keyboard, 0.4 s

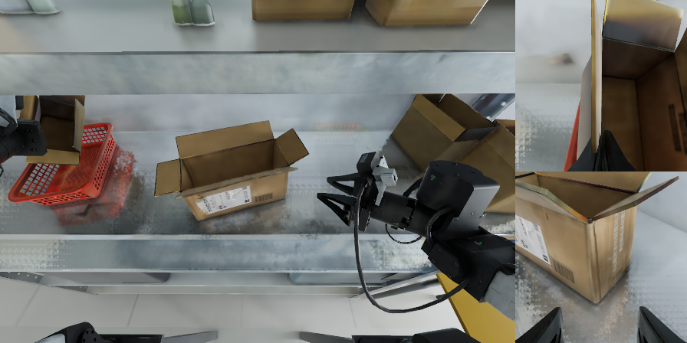R 151 351 229, -79 27 55, 58 2 82, 49. L -514 272 343, -43 34 84, 88 35 31, 3. Camera 465, -1 78 62, 100 1 0

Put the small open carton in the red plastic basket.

L> a9 f26 w4 k9 l2 x3
